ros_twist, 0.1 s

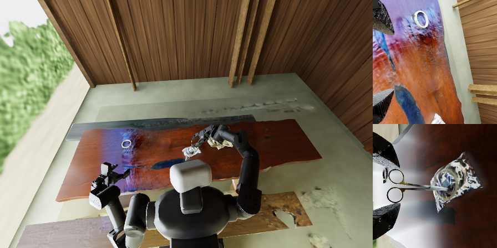R 580 -71 178, 5 65 -75, -100 9 0, 63. L 379 449 252, 76 -29 -58, -38 -92 -3, 92. Camera -124 19 1306, 63 -4 -78, -8 -100 -2

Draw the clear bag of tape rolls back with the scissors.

right_twist: {linear: {x: -0.057, y: -0.016, z: 0.001}, angular: {x: 0.00, y: 0.00, z: 0.00}}
right_gripper: {position: 0.023}
left_twist: {linear: {x: 0.000, y: 0.000, z: 0.000}, angular: {x: 0.00, y: 0.00, z: 0.00}}
left_gripper: {position: 0.092}
